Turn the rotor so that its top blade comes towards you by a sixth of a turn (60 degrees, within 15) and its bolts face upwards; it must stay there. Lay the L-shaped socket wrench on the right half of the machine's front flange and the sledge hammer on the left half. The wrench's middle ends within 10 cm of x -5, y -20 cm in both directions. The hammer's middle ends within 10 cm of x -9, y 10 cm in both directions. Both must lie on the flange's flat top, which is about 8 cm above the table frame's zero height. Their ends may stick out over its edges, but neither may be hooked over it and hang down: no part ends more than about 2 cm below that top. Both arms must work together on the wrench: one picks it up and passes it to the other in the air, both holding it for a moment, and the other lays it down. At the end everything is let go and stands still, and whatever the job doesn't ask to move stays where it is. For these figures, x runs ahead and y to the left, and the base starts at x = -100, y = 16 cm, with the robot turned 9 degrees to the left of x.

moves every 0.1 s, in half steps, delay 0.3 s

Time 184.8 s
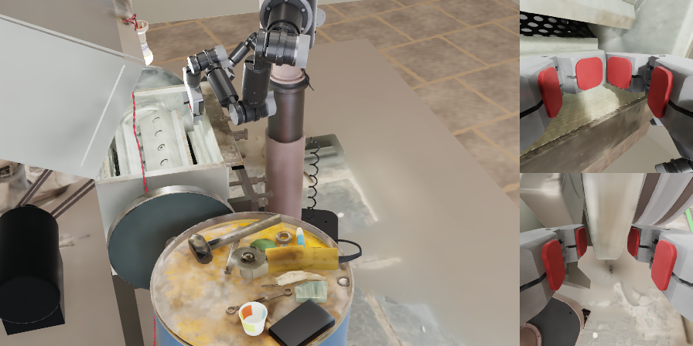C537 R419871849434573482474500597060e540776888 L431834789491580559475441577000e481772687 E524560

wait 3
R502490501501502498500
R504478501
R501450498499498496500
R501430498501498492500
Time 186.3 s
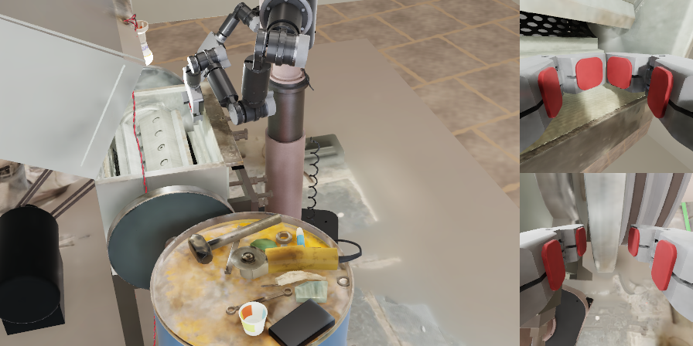C537 R414844849443581485475500597062e522774898 L431834789491580559476441577000e481772687 E524560

R440442484502500494500
R434444482502500494500
R451462488
R466476489501500498500
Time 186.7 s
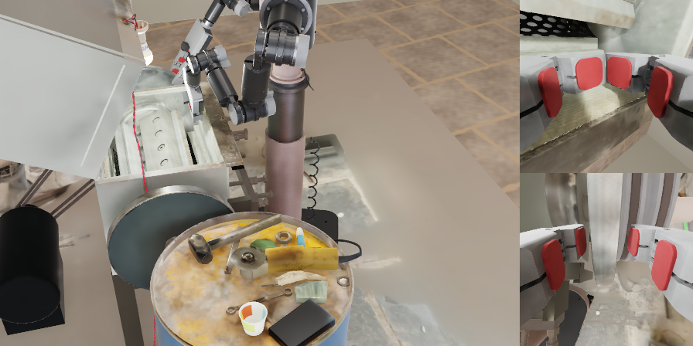C537 R406832847447584486475500597062e504770895 L431834789491580559476441577000e481772687 E524560

R475488494
R473486493501500498500
R477486494
R479486495501500498500
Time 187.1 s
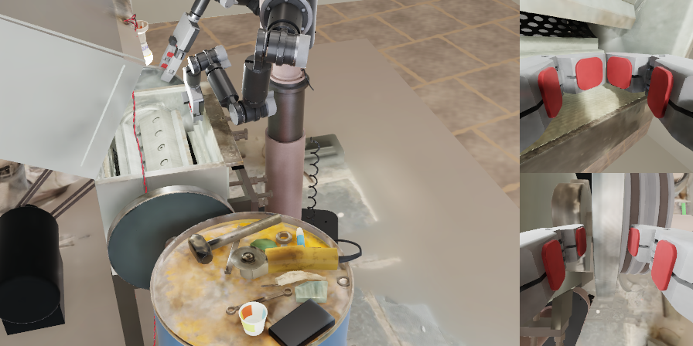C537 R395824843450586487474500597062e488763889 L431834789491580559475441577000e481772687 E524560

R479490495e471474499
R475490494501500498500e471472499
R474490495501500496500
R475490494
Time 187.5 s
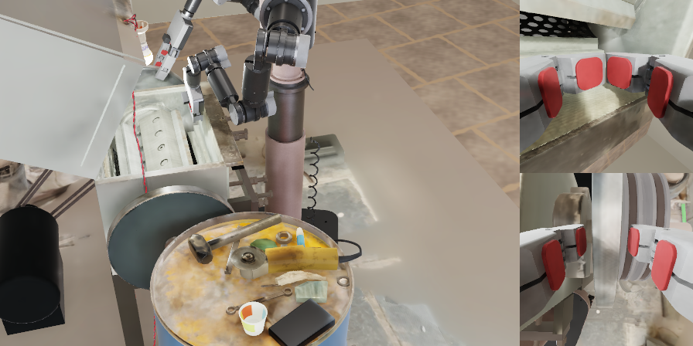C537 R390821841452587487474500597062e482759887 L431834789491580559475441577000e481772687 E524560

R475492494501500498500
R479492495
R486494497
R488496498501498498500e486480504
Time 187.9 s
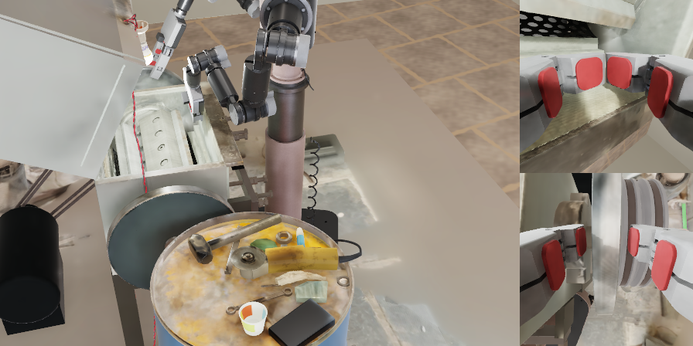C537 R386820841453588488475500597062e477755886 L431834789491580559475441577000e481772687 E524560

R485498495e480474502
R482496498
R488498498501502498500
R488496498
